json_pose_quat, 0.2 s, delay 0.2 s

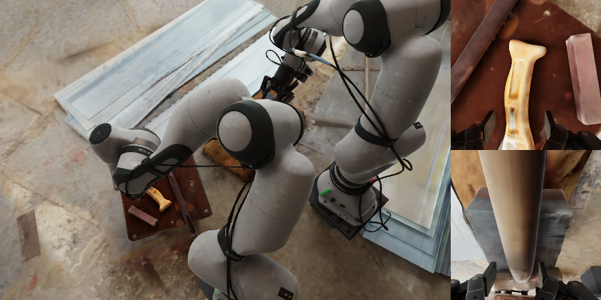R 423 -289 237, -8 62 -78, -100 -9 2, 57. L 436 301 220, -16 -4 -99, -25 97 0, 64. Camera -11 314 1221, 35 -30 -89, -64 -77 1
{"right": {"position": [0.423, -0.289, 0.237], "rotation": [0.216, -0.695, 0.638, 0.253], "gripper": 0.057}, "left": {"position": [0.436, 0.301, 0.220], "rotation": [0.084, 0.126, -0.988, 0.012], "gripper": 0.064}}

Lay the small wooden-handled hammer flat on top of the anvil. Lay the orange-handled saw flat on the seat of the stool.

{"right": {"position": [0.426, -0.323, 0.325], "rotation": [0.215, -0.694, 0.637, 0.255]}, "left": {"position": [0.445, 0.301, 0.316], "rotation": [0.085, 0.126, -0.988, 0.016]}}
